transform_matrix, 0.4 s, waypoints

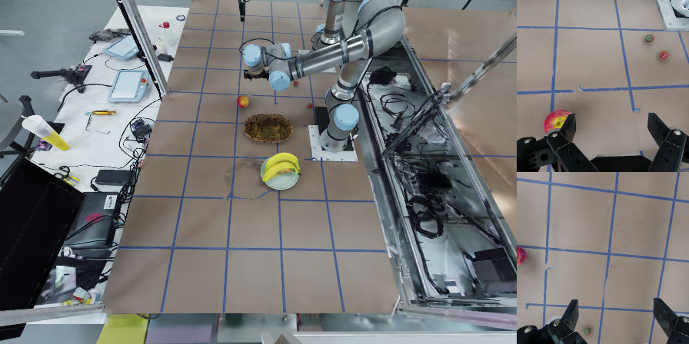R 532 -216 364, 1 -7 -100, 13 -99 7, 88. L 425 106 214, -13 -56 -82, -99 7 11, 87. Camera 454 1131 1030, -3 -48 -88, -100 -1 4
right matrix: 0.992 0.125 0.010 0.532 0.126 -0.990 -0.067 -0.216 0.002 0.067 -0.998 0.364; gripper: 0.088
left matrix: 0.007 -0.992 -0.128 0.425 -0.827 0.066 -0.559 0.106 0.563 0.110 -0.819 0.214; gripper: 0.087

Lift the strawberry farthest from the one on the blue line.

left matrix: 0.001 -1.000 0.006 0.397 -0.570 -0.005 -0.822 0.101 0.822 -0.002 -0.570 0.301
